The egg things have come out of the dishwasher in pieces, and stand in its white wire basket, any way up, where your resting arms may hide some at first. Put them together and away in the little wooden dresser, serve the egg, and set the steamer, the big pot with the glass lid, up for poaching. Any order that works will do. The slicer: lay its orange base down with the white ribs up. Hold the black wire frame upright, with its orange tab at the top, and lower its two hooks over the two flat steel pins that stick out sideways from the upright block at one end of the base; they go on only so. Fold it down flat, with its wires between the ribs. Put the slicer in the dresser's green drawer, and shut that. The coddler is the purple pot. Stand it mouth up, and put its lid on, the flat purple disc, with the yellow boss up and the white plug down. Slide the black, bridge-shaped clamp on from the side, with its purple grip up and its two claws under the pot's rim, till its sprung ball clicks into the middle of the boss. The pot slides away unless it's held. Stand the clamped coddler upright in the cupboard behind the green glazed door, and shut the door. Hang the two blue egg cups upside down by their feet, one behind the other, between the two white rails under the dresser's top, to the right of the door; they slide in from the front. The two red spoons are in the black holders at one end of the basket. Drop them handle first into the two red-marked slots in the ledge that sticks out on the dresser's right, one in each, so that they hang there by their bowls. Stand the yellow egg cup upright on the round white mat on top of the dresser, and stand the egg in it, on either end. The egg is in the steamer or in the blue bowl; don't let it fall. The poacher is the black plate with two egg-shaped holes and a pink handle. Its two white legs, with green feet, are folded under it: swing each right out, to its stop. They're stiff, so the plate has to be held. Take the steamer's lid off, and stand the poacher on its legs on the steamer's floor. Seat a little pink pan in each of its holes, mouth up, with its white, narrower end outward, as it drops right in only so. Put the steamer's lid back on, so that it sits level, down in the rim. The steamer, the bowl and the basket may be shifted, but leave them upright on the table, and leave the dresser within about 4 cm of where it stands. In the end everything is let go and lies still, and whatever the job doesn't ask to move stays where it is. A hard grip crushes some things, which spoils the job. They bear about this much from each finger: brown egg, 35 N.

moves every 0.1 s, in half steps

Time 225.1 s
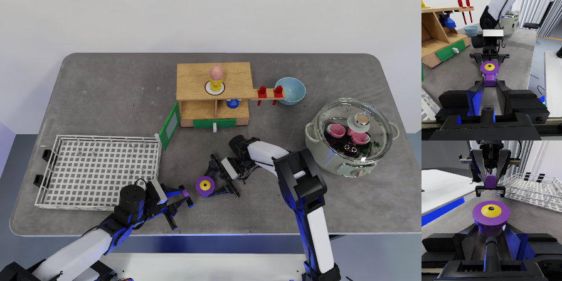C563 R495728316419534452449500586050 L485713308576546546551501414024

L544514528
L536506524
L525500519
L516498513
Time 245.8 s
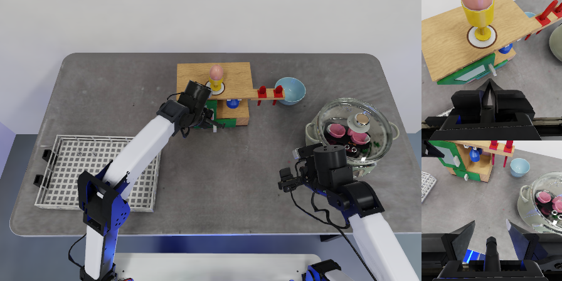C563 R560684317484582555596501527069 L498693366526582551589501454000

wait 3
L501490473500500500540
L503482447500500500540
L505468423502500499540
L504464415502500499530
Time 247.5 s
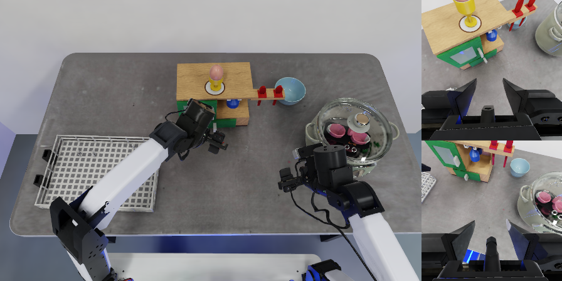C563 R560684317484582555596501527069 L499686345526582551589500454060

hold
hold
hold
hold
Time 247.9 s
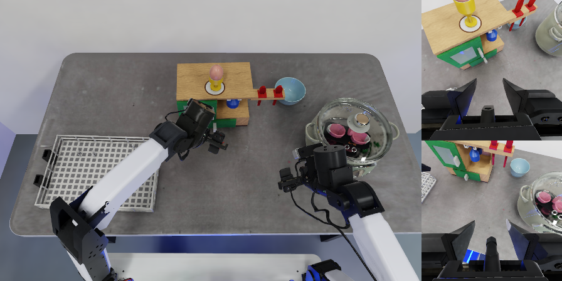C563 R560684317484582555596501527069 L499686346526582551589500454060

hold
hold
hold
hold
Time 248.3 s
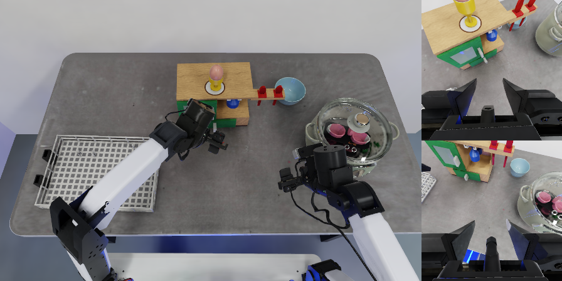C563 R560684317484582555596501527069 L499686346526582551589500454060

hold
hold
hold
hold
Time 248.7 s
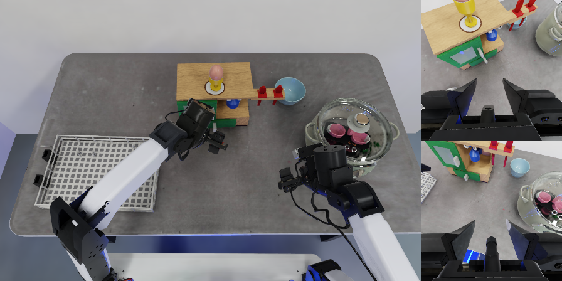C563 R560684317484582555596501527069 L499686346526582551589500454060

done
